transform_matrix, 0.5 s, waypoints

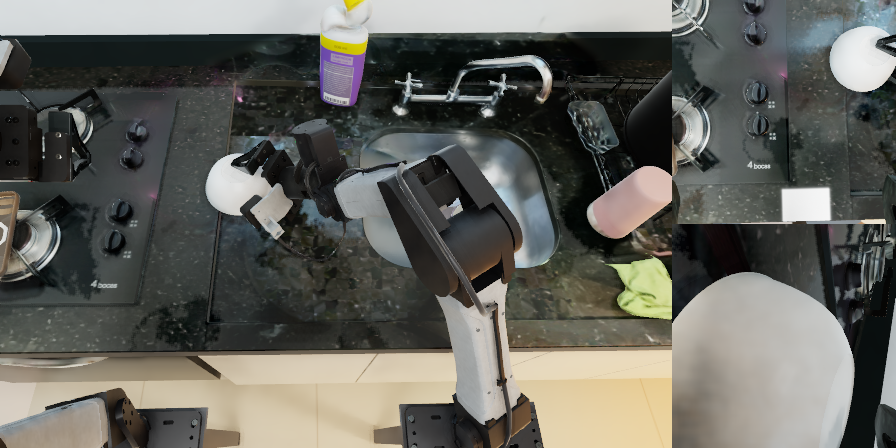R 423 101 195, 31 80 -51, 26 44 86, 96. L 277 295 474, 46 -1 -89, 0 -100 1, 98. Camera -5 -8 870, 45 -6 -89, -2 -100 5
right matrix: -0.912 0.263 0.314 0.423 0.404 0.442 0.801 0.101 0.072 0.858 -0.509 0.195; gripper: 0.096
left matrix: 0.886 0.004 0.464 0.277 0.009 -1.000 -0.008 0.295 0.464 0.012 -0.886 0.474; gripper: 0.098

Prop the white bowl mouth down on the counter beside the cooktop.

right matrix: -0.914 0.226 0.336 0.422 0.405 0.488 0.774 0.087 0.011 0.843 -0.538 0.208; gripper: 0.098
left matrix: 0.885 0.003 0.465 0.277 0.008 -1.000 -0.008 0.295 0.465 0.011 -0.885 0.474
